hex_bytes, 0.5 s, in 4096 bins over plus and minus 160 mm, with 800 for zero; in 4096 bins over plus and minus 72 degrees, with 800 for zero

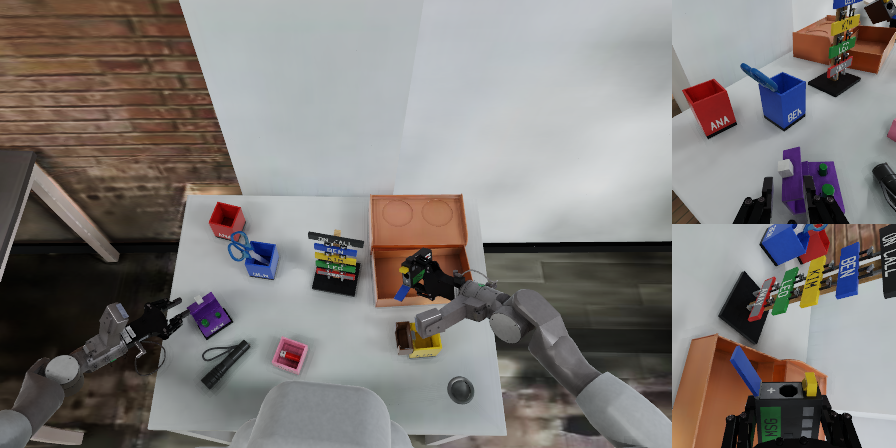R 176 1060 410, -65 54 55, -14 -78 61, 56. L -354 1112 343, 74 30 60, 62 4 -78, 28. Camera 1214, 0 89 45, 100 0 0

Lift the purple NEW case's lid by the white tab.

800800800800800800CA37149C186E87D7B37AC978
